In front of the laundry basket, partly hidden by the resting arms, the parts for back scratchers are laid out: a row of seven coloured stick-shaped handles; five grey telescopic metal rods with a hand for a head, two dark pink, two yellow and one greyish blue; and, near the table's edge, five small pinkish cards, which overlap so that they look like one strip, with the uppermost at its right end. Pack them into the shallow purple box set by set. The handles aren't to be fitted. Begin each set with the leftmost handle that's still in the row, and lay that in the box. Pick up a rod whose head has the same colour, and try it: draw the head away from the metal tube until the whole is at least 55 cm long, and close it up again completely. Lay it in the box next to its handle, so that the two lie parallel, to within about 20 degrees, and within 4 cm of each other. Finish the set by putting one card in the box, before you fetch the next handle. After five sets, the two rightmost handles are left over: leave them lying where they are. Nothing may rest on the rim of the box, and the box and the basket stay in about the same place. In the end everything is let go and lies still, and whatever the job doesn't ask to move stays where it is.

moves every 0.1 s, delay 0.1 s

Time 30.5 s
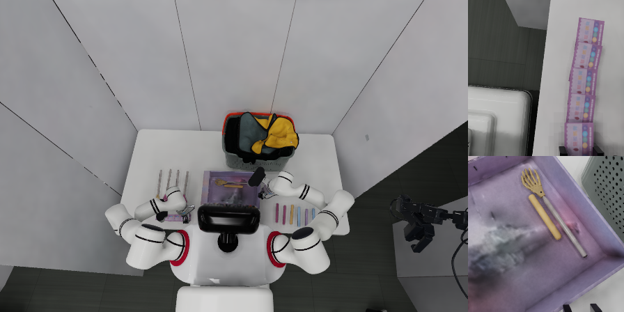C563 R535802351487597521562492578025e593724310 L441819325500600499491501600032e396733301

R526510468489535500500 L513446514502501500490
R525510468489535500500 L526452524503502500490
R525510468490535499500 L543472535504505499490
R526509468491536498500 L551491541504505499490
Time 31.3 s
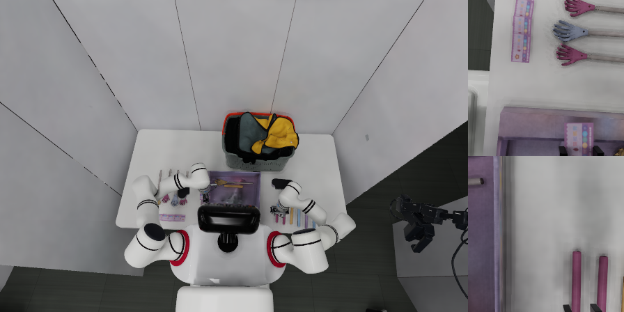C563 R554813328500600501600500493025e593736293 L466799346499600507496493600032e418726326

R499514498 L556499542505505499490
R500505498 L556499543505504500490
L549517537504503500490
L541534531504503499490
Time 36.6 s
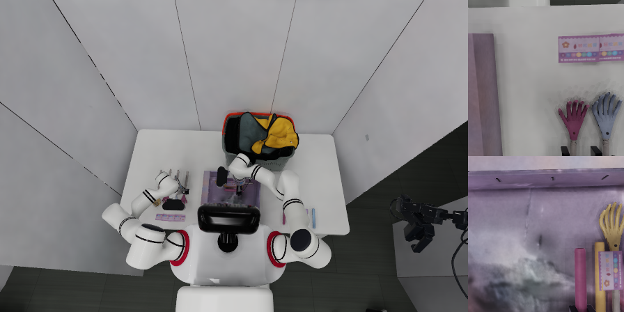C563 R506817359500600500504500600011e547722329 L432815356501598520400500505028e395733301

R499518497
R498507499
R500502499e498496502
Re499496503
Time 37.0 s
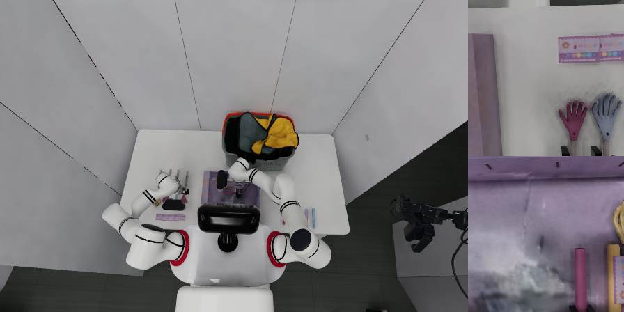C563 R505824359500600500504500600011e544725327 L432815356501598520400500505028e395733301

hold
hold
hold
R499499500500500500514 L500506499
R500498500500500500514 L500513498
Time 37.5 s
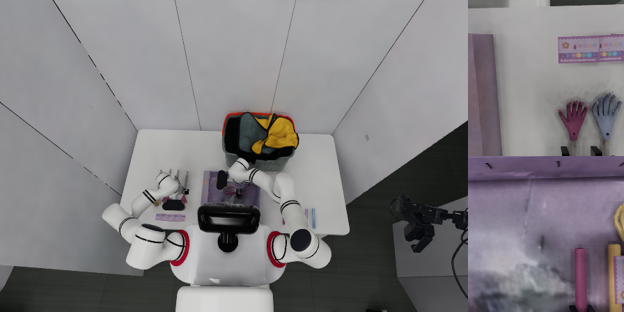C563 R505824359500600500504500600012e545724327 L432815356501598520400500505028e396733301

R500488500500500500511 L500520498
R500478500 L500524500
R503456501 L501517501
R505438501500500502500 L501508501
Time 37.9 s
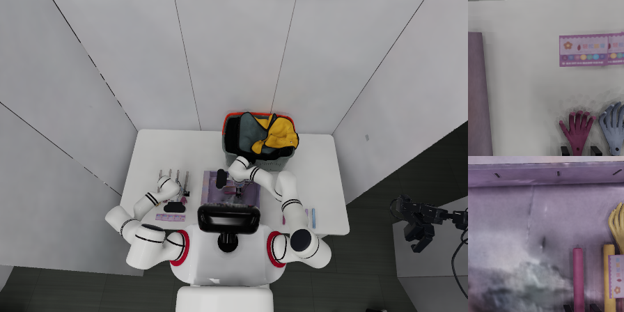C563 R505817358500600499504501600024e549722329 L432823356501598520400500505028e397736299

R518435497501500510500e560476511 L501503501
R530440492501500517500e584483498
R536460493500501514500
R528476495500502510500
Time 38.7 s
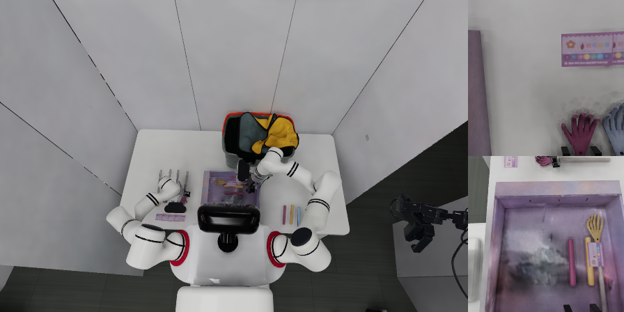C563 R516788353476597500503500600024e580714326 L432824356501598520400500505027e398736299

hold
R500500500500501500510 L500501500500500500472
R500500500500500500509 L500501500500500500472
R500500500501500500506 L500501500500500500485
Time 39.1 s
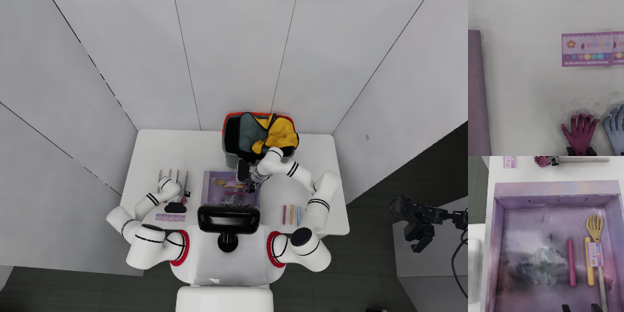C563 R516788353476597500504501600030e580714326 L432825356501598520400500505014e398736299

L500500500500500500487
L500491500500500500487
L500482500500500500487
L500462502
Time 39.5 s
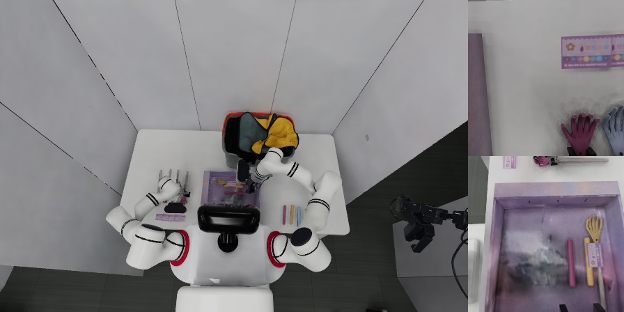C563 R515788353476597501504500600033e580714326 L432823355501598520400500506014e397735299

L501447503501501501490
L516453504500515501490
L530466503498527502490
L539480503497531501490
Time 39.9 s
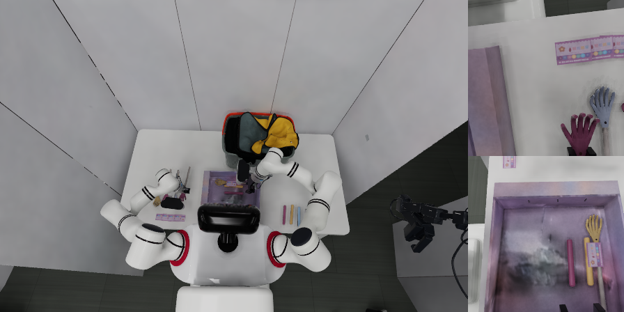C563 R515788353476597501504500600033e580714326 L435807355502598519401499514014e395730304

L542490503498533501490
L543495503498533500490
L545494503498534499490
L544494503499534499490
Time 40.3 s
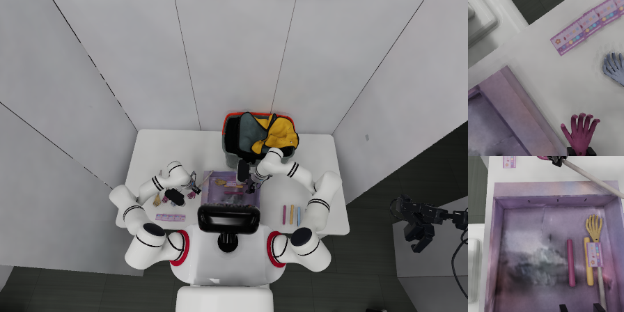C563 R515788353476597501504500600033e580714326 L453802355509599512423500564014e402725317

L545495502500534498490
L545495502501533498490
L545494502501533497490
L543494502501532497490
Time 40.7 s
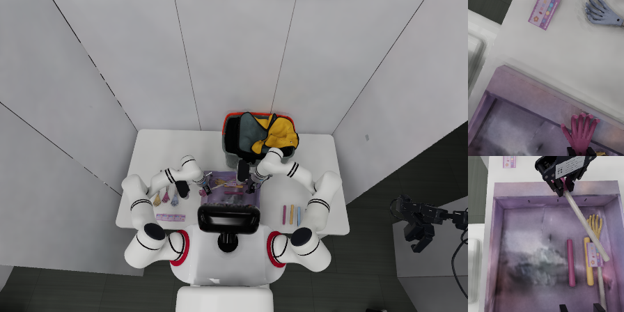C563 R515788353476597501504500600033e580714326 L471801355515599505464501593014e412722326

L540495502501529497490
L530496500501521497490
L521497500501513497490
R498512500 L509499500500506499490
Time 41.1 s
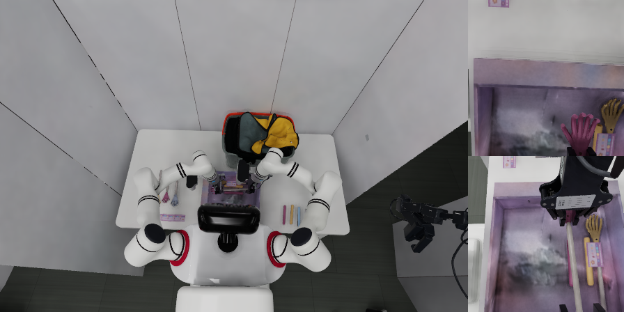C563 R515788353476597501504500600033e580714326 L484799355520598500498500600014e420720331

R495524500 L504499500
R493529498
R491528499
R494517499
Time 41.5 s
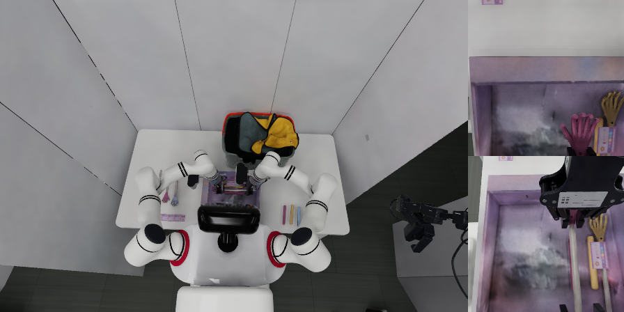C563 R514797354477597502504499600033e578718325 L486799355521598499503500600014e422719331

R497506499
hold
hold
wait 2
R499500500499500500467
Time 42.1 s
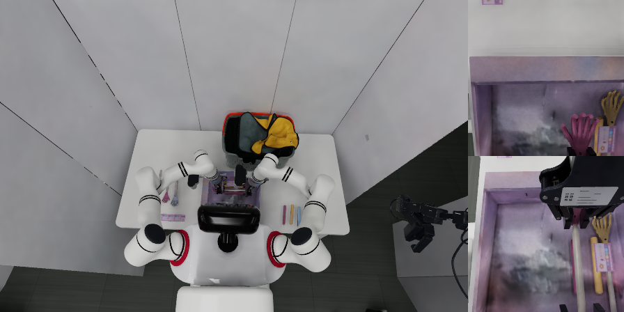C563 R513800354476597501504500600033e577720325 L486799355521598499503500600014e422719331

R500500500499500500467
R499499499500500501480
R499499499500500501493
R499499500500500500493
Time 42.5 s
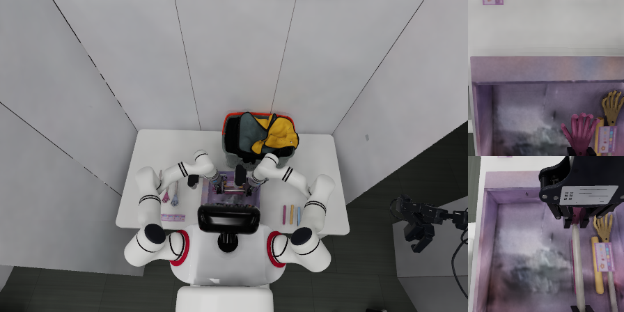C563 R513800353476597501504500600008e577720325 L486799354520598499504501600014e422719331

R499499501500500500493
R505499500 L495499501
R510500500 L489500501
R524501500 L475500500
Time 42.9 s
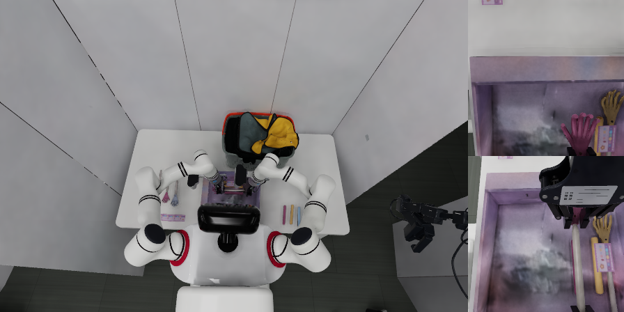C563 R513800354475597501504500600008e578720324 L486799355521598499504500600014e420719331

R537501500 L463501500
R546502501 L454502501
R550502500 L450502500
R552502500 L449501500
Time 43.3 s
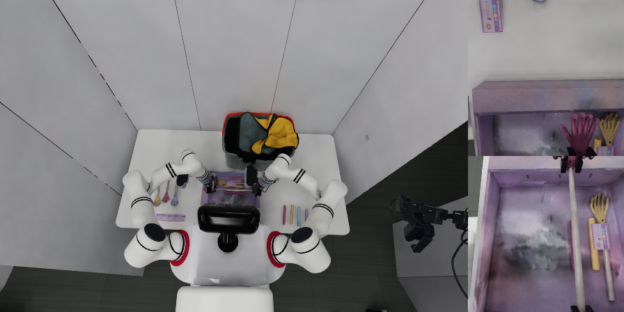C563 R526799353475597501503500600008e587719319 L473798355522598499505500600014e410718327

R552502499 L449501500
R552502499 L449501500
R552502499 L449501499
R549502499 L453501500
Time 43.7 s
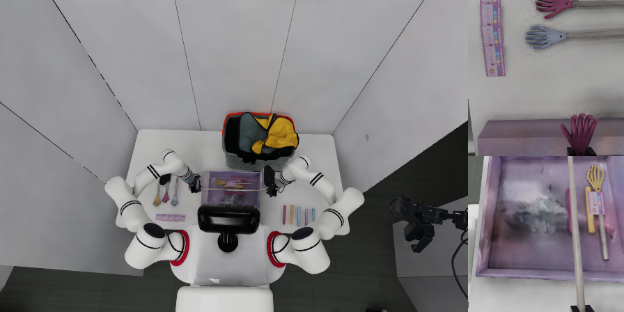C563 R544799353474597501503499600008e598716311 L454798356522598499505500600014e398716320

R545502499 L457502500
R534502499 L468502500e488500486
R524502498 L477501499
R514502498 L487501499
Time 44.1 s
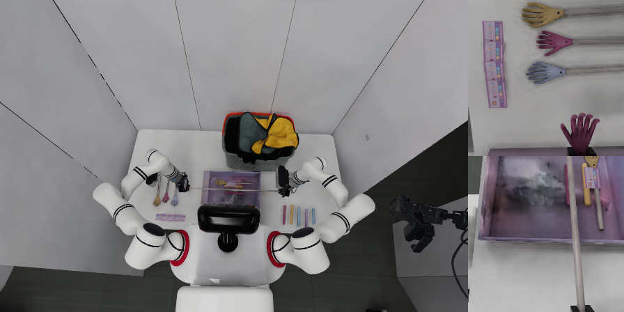C563 R557799353475597501503499600008e603713305 L442799357522598499505500600014e392715315

R509502498 L491501500
R507502498 L494501500
R507502498 L494500500
R506502498 L494500500
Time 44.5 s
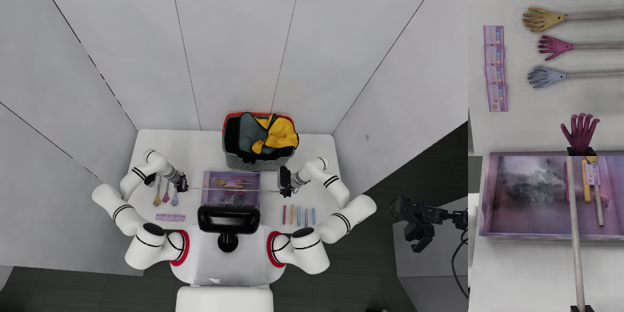C563 R559799352475597501504500600008e604713304 L440799356522598499504500600014e391715314

R506502499 L494500500
R505501499 L496501500
R505501499 L497501500
R503501499
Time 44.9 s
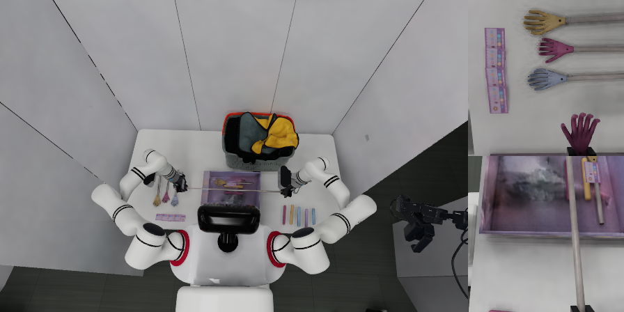C563 R560799352475597501504500600008e604713304 L439799357521598499504500600014e391715314

hold
hold
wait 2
R495500500 L506500500
R490500500 L511500500
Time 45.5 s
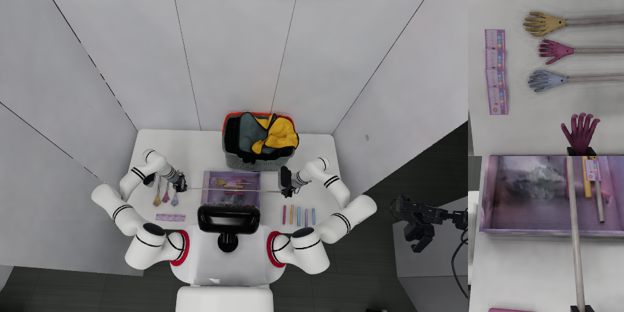C563 R560800352476597501504500600008e604713305 L438799357521598499503500600014e392715314

R475499500 L525499499
R461498501 L538499499
R448497502501498503493 L551498499501503497490
R444497502501498503493 L555498499501503497490
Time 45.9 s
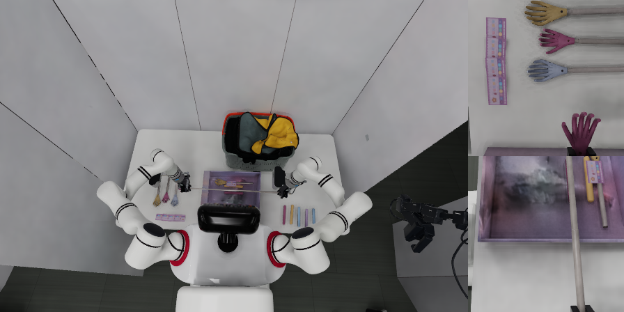C563 R554801352479598500506501600008e600714308 L445799357518598499501500600014e396716318

R442496501501497504493 L557498498500503497490
R442496500501497504493 L557498498500503497490
R441496500501498504493 L557498498500502497490
R441496499501498503493 L556498497500502497490
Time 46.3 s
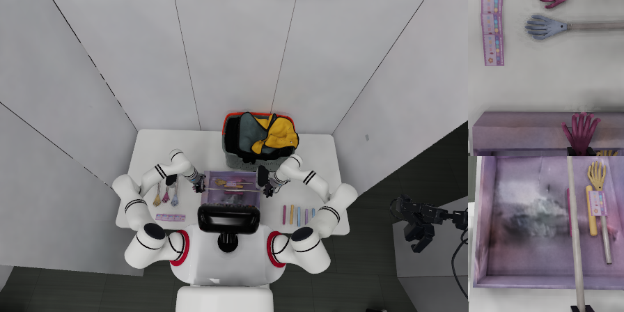C563 R536801353479598501506501600008e591717316 L464800356518598500502500600014e406719324

R445496499500498503493 L553497497500502498490
R449496499500498503493 L549497496500502498490
R460497498500498503493 L539498497500502498490
R469497497500498504493 L530498496499502497490
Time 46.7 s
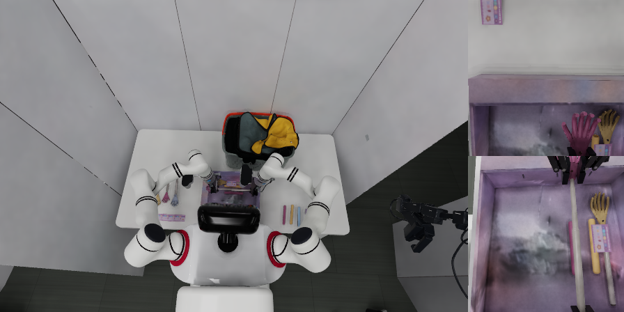C563 R519801354479598501505500600008e581719323 L480799356518598500502499600014e418720330

R478497498500499503493 L521498497499502497490
R480496498500499503493 L518498497500502497490
R484496498500499503493 L515497496e507505499
R487497497500499503493 L513497496
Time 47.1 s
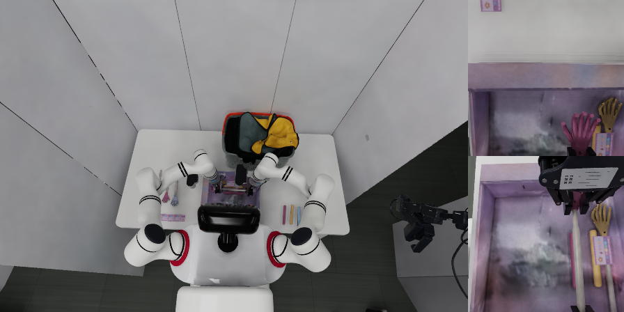C563 R515801354479598501505500600008e577719325 L484799356518598500503500600014e422720331

R488497497500499503493 L511498496
R489497497500499503493 L511498496
R489497497500499503493 L511498496
R489497498500499503493 L511498496
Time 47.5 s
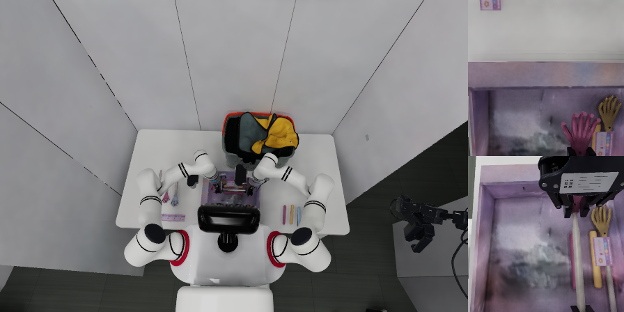C563 R515801354479598501505500600008e576720325 L484799356519598500503500600014e423721330

R490497498500499503493 L508498497
R493497499 L505499498
R496498500 L503499499
R496498500 L503499500
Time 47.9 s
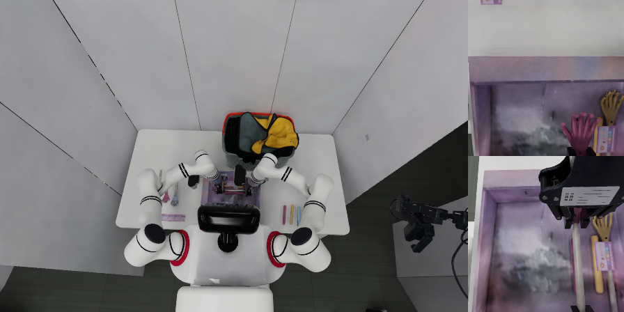C563 R513800354478597501505500600008e576720325 L486799355520598499504500600014e423721330

R496498500 L503499500
R496498500 L503499500500500500530
R496498500 L503498500500500500530
L498491500500500500523
R505502500 L491484500500499501505
R508507506 L475485491500499503500
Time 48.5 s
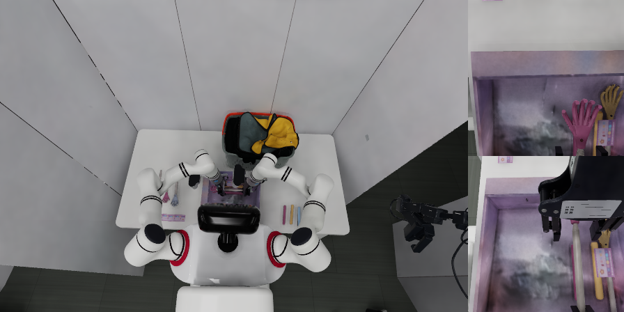C563 R511799354475597501504500600008e576720325 L487796354522598499504500600041e422721330

R510513511 L460490482500500505500
R513529519501501499493 L446506474499499507500
R515543524 L443517470499499507500
R511547517 L440523467499498508500
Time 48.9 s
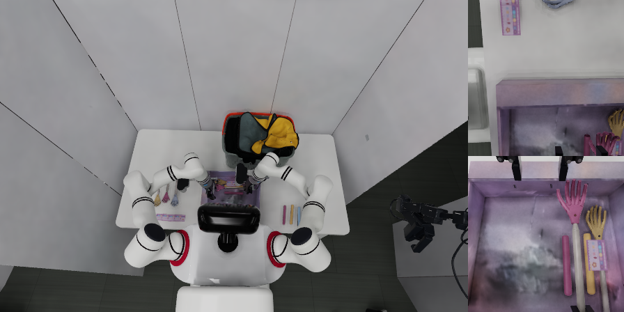C563 R514805359476597502503499600008e576721325 L475793348518598500505499600041e413719328

R502544508 L440523468500498508500
R497529501 L441523467500499508500
R499516498 L441523467499499508500
R500507499 L446525470499499507500
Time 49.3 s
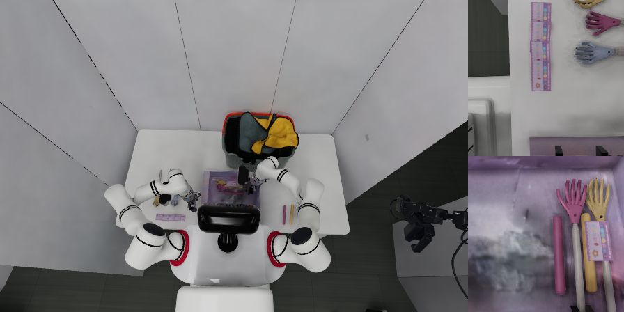C563 R516822364476597502504499600008e570727323 L450803334507600500504500600041e396722314

R502504499 L450527472499498506500e478504458
R502502500 L468524481499498504500e488507470
R502501500 L482521489499499503500
R502501500 L493512497
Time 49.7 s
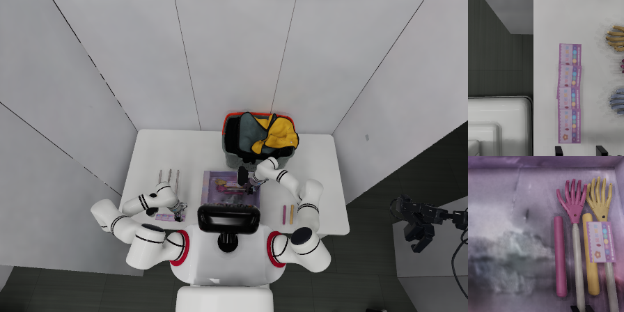C563 R516823363476597502504499600008e569728323 L434813326501600499503501600041e388724301

R502501500 L495504497
L497501499
L497501499
L497501499
L496501499
L497501499
